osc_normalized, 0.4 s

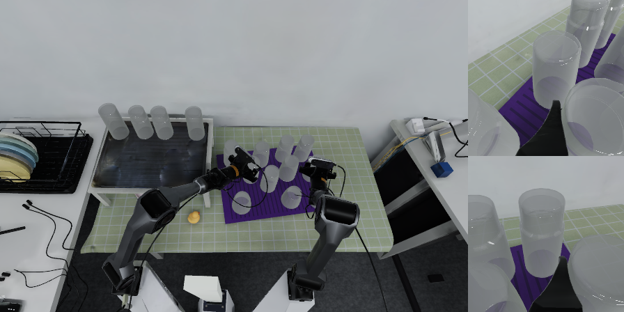R 452 -406 124, 91 -18 -38, -20 -98 0, 60. L 432 -134 124, 58 -61 -54, -72 -69 0, 60. Camera -114 -50 1084, 52 -1 -86, 2 -100 2

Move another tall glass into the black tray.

[-0.008, -0.002, 0.176, -0.004, 0.008, -0.006, 0.25, -0.010, 0.008, 0.164, -0.001, 0.000, 0.002, 0.23]
